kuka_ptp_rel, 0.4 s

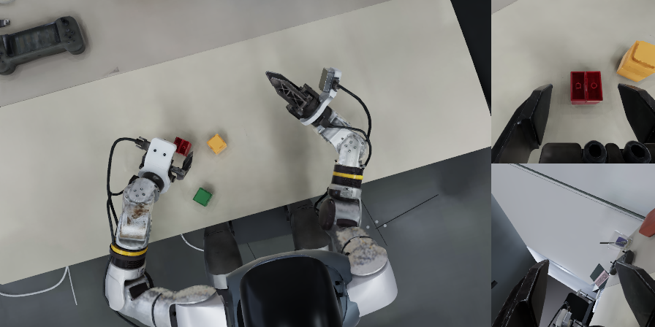R joints -36 -1 -31 16 58 53 37, 384 -65 181, 65 66 37, 50 0 -87, 61. L joints -19 50 -2 -23 -39 64 -20, 310 155 59, 61 -42 -67, -57 -82 1, 62. Camera 158 26 960, 10 -1 -99, -20 -98 -1

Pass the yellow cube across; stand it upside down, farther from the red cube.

R: GRIP(62.3)
L: PTP_REL {A1 -11.82, A2 7.26, A3 -13.18, A4 2.10, A5 2.82, A6 -7.60, A7 -17.35}
L: GRIP(61.6)
